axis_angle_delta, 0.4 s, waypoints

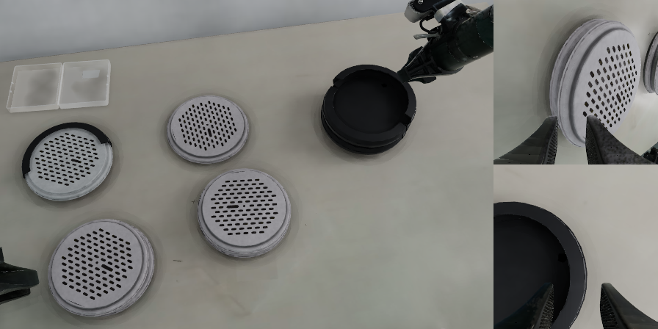R 490 -396 120, 42 19 -89, 38 -92 -2, 36. L 242 251 66, 17 -68 -71, 18 -69 70, 23. Camera 7 -28 709, 50 -8 -86, -16 -99 0

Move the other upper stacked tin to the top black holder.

right position: -0.4 -0.6 0.1; rotation: 0.81 -0.41 -0.42 1.2; gripper: 3.7
left position: 0.1 0.0 0.0; rotation: -0.70 0.31 -0.64 0.1; gripper: 2.3
